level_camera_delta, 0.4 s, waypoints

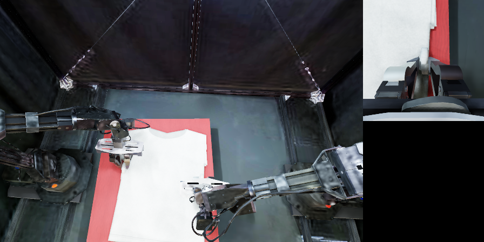R 79 750 140, 1 93 36, 100 1 -3, 12. L -194 750 196, 0 94 -35, -100 2 7, 10. Camera 848, 1 89 45, 100 -1 0

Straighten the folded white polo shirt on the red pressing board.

R504500510499501498488 L494500512501502504490
